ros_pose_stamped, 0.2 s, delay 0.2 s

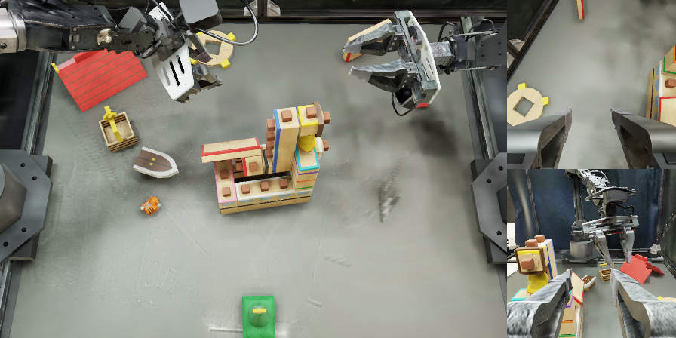R 164 -134 227, -16 99 5, 98 17 -7, 36. L 194 86 156, 24 -59 -77, -93 -36 -2, 39. Camera -267 12 839, 38 0 -92, 1 -100 0
right_pose: {position: {x: 0.1643, y: -0.1339, z: 0.2267}, orientation: {x: -0.464, y: -0.509, z: -0.448, w: 0.569}}
right_gripper: {position: 0.0356}
left_pose: {position: {x: 0.1935, y: 0.0856, z: 0.1556}, orientation: {x: 0.772, y: -0.536, z: 0.285, w: 0.187}}
left_gripper: {position: 0.0394}

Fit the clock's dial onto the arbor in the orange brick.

right_pose: {position: {x: 0.1801, y: -0.1354, z: 0.2391}, orientation: {x: -0.451, y: -0.497, z: -0.455, w: 0.585}}
right_gripper: {position: 0.0350}
left_pose: {position: {x: 0.2187, y: 0.0937, z: 0.1392}, orientation: {x: 0.799, y: -0.521, z: 0.252, w: 0.162}}
left_gripper: {position: 0.0386}
